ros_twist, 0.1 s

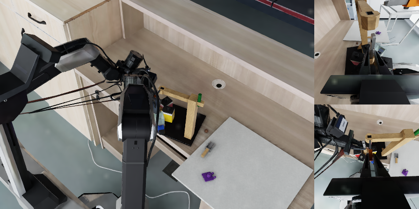R 411 -49 247, 80 19 -57, 24 -97 0, 9. L 476 -8 155, 5 -96 -27, -100 -5 0, 12. Camera -151 -547 1073, 50 43 -75, 65 -76 0

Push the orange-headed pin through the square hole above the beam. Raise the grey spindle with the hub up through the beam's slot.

right_twist: {linear: {x: 0.000, y: 0.000, z: 0.000}, angular: {x: 0.00, y: 0.00, z: 0.00}}
right_gripper: {position: 0.000}
left_twist: {linear: {x: 0.003, y: -0.017, z: 0.005}, angular: {x: -0.01, y: -0.03, z: -0.01}}
left_gripper: {position: 0.000}
